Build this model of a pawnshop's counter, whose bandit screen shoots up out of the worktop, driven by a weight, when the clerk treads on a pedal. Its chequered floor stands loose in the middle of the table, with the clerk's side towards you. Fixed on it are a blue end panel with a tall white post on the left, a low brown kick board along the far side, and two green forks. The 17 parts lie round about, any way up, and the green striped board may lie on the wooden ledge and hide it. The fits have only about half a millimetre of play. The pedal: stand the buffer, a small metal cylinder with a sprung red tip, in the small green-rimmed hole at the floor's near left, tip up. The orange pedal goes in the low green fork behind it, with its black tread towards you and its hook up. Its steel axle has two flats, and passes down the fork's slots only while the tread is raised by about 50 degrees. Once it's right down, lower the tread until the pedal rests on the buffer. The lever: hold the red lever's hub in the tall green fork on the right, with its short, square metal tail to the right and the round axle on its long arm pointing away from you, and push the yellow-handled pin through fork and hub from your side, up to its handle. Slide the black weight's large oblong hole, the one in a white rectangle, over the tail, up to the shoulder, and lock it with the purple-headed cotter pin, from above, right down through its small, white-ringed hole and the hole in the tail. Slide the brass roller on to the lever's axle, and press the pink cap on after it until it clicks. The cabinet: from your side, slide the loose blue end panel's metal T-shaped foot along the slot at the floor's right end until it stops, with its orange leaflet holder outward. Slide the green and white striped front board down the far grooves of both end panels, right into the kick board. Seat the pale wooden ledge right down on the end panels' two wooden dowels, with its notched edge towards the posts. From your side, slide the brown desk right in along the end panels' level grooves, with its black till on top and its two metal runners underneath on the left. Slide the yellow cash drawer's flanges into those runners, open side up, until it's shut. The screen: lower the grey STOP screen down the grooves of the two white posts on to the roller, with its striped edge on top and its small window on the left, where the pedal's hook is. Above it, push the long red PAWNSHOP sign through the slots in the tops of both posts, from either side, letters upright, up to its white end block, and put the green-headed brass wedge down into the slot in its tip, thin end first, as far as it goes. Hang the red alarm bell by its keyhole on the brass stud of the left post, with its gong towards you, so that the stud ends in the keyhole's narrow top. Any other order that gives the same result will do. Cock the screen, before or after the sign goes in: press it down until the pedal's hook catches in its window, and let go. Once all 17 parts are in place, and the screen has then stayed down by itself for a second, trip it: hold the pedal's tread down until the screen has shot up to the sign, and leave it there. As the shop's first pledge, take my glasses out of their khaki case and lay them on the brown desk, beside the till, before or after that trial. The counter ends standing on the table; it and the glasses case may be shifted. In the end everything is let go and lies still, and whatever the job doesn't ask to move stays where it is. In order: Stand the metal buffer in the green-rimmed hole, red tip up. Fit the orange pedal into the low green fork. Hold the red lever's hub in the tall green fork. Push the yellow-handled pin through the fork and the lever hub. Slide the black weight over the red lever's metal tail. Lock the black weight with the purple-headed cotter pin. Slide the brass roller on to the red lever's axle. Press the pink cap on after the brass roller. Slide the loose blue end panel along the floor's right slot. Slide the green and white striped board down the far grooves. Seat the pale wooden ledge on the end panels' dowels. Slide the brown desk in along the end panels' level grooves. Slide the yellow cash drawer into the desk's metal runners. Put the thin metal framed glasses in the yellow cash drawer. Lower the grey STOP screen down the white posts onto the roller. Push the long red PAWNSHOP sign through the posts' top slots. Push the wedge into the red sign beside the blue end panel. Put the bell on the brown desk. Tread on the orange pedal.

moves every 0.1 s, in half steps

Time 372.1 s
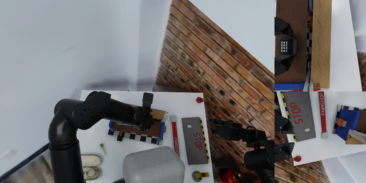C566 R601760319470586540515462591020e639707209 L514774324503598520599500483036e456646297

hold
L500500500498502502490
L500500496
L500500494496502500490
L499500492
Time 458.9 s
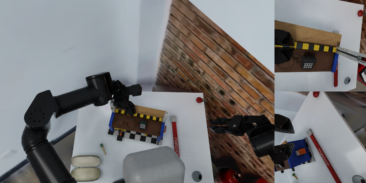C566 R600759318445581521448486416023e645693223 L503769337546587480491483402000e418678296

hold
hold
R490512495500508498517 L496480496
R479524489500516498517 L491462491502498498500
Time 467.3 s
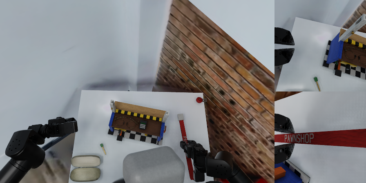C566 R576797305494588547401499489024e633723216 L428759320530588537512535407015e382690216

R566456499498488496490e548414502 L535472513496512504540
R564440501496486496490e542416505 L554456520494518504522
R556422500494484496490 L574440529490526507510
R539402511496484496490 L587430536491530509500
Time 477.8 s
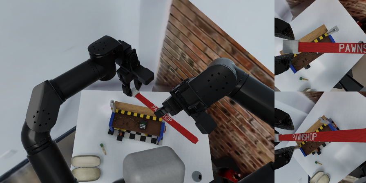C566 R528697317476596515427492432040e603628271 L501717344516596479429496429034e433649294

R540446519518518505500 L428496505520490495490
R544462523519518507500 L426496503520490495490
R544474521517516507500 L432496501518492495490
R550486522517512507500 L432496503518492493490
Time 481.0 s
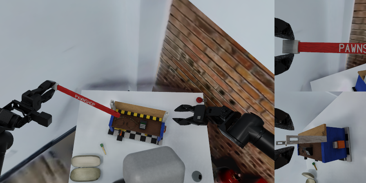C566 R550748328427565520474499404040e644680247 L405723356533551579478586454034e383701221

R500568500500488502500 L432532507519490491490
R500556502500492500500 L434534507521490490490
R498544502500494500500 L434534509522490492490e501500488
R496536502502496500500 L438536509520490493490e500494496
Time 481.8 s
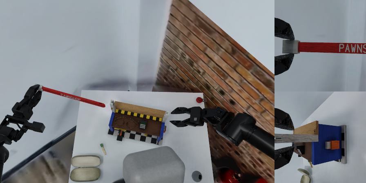C566 R548759328424563515481499402040e642681253 L382736360525521594493598480034e384705219

R504506502 L489544511518492493490
R504506502 L492552507514494493490e494494527
R504504502 L498536504510498495490e494490523
R504504502 L506530504506498498490
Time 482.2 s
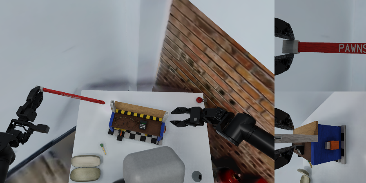C566 R548759328424564515480500402040e642681253 L380743361521508597499600492034e384705223

R504504502 L508526503506498498490
R504504502 L512522503508498497490
R504502502 L508518503506498500490
R502502502 L508516503504500500490
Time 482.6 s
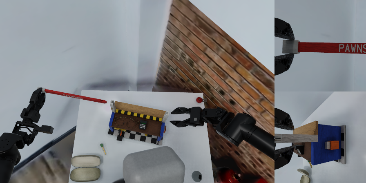C566 R548759328424564515480500402040e642681253 L381747362519503598500600496034e384706224

R502502502 L512508503
R502502502 L514504501502500500490
R502502502 L518502499
R502502502 L514502499
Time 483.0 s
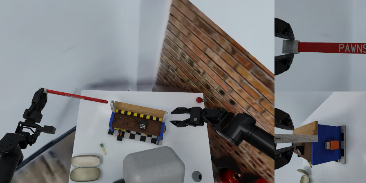C566 R548759328424564515480500402040e642681253 L383749362518502598501600498034e384707225

L510500499
L506498500
L504498500
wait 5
R490510501
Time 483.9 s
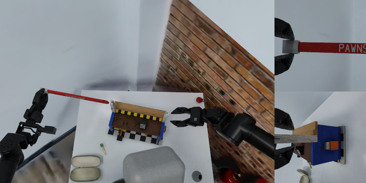C566 R548759328425564516480500402040e642681253 L383749362519502598501600498034e384707224

R480518501498498500500
R484516499
R488514501
R486514503
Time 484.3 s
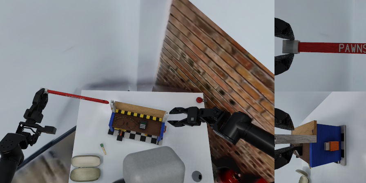C566 R545762329425564514481500402040e641681257 L383749362519502598501600498034e384707224

R484516499
R486514501
R488512501
R494506500
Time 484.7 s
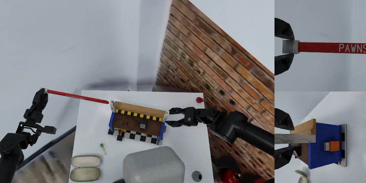C566 R543764329425564514481499402040e639681260 L383749362519502598501600498034e384707224

R494506500
R492508501
R488510501
R492506501
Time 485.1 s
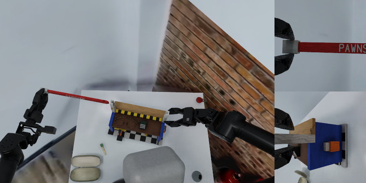C566 R541766329425564514481499402040e639681262 L383749362519502598501600498034e384707224

R496502498
hold
hold
hold
R500500500498500500460
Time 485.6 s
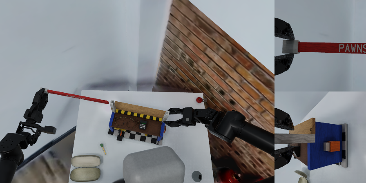C566 R541766329425564514481499402036e639681262 L383749362519502598501600498034e384707224

R500500500498500500460
R500500500500500500469
R500500500500500500477
R500500500500500500477
R500500500500500500477
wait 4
L506500498
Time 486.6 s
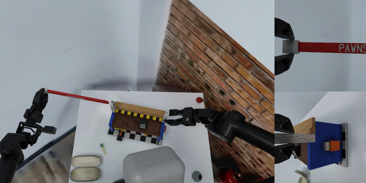C566 R541766329425564514481499402024e639681262 L384749362519502598501600498034e384707224

L512498495
L512500495
L508502495
L506504496
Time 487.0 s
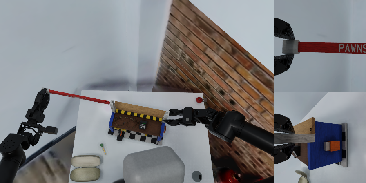C566 R541766329425564514481499402024e639681262 L386748361519501598501600498034e385708223

L506504496
L506504496
L508502497
L508502497
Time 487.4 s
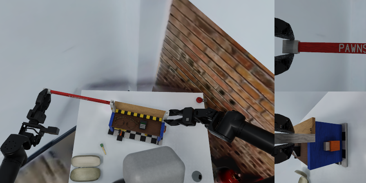C566 R541766329425564514481499402024e639681262 L388748361519502598500600498034e385708222

L510502495
L510502495
L510502495
L504502498
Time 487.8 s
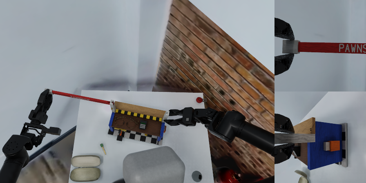C566 R541766329425564514481499402024e639681262 L390748360519502598500600498034e385709221

hold
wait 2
L506500500
L514498499502500500490
L538498495
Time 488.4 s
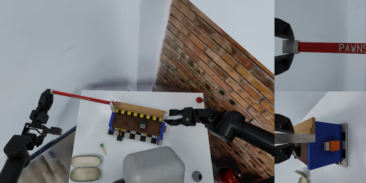C566 R541766329425564514481499402024e639681262 L392748360519501598500600499034e386709220

L555500490
L563502487
L553500488
L543502491
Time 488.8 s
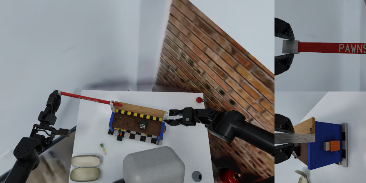C566 R541766329425564514481499402024e639681262 L402748358519501598500600499034e387711217

L531502492e498494496
L525502492e498492498
L524502494
L522502496
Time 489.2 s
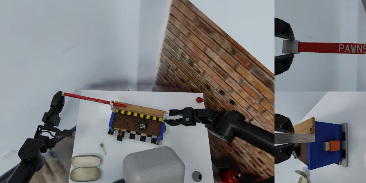C566 R541766329425564514481499402024e639681262 L407748357519501598500600499034e387711216

L518502497
L516502497
L514502495
L514502495
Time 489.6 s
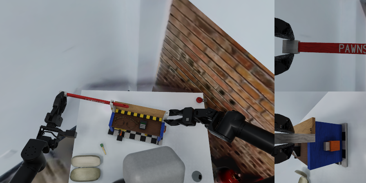C566 R541766329425564514481499402024e639681262 L410748357519501598500600499034e387711215

L512502497
L508502497
hold
hold
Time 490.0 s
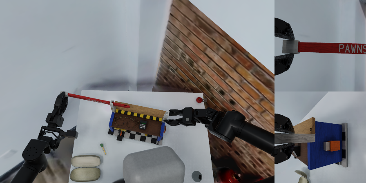C566 R541766329425564514481499402024e639681262 L411748357519501598500600499034e387712215

hold
L510502497
L518502497
L541504491
L559502488
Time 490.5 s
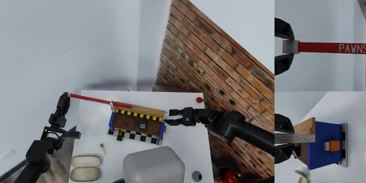C566 R541766329425564514481499402024e639681262 L416748356519501598500600499034e388712215

L545502491
L537502491
L538500493
L543502491
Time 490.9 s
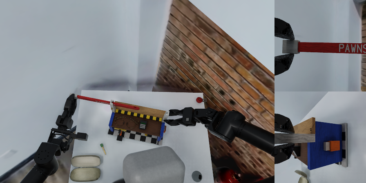C566 R541766329425564514481499402024e639681262 L424748354519501598500600499034e389714214

L534500494
L526500494
L522500496
L520500497
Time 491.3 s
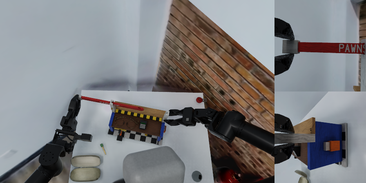C566 R541766329425564514481499402024e639681262 L429748353519501598500600499034e390716214

L516500497
L514500497
L514500497e513522491
L516500497e517526487
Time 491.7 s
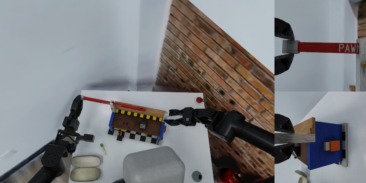C566 R541766329425564514481499402024e639681262 L432748352519501598500600499034e391718213

L510502497
L506500500
hold
hold
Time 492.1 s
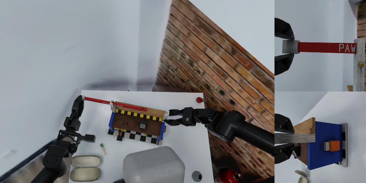C566 R541766329425564514481499402024e639681262 L433748352519501598500600499034e392720212

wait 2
L506500500
L512500499
L532502496502502498490e521530488
L546502493e533544484
